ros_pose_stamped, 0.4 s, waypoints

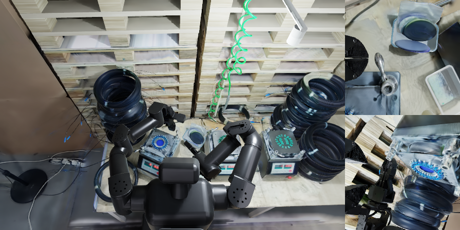R 367 -72 387, 83 47 -31, 3 50 87, 35. L 548 15 270, -2 -22 -97, -91 41 -8, 0. Camera -197 29 1518, 57 -1 -82, -1 -100 0
right_pose: {position: {x: 0.3673, y: -0.0719, z: 0.3870}, orientation: {x: 0.247, y: 0.769, z: 0.435, w: 0.398}}
right_gripper: {position: 0.0350}
left_pose: {position: {x: 0.5483, y: 0.0154, z: 0.2697}, orientation: {x: 0.534, y: -0.838, z: 0.090, w: 0.067}}
left_gripper: {position: 0.0000}

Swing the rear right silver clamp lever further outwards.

right_pose: {position: {x: 0.3671, y: -0.0717, z: 0.3869}, orientation: {x: 0.247, y: 0.769, z: 0.435, w: 0.398}}
right_gripper: {position: 0.0360}
left_pose: {position: {x: 0.5327, y: -0.0144, z: 0.2668}, orientation: {x: 0.530, y: -0.841, z: 0.088, w: 0.069}}
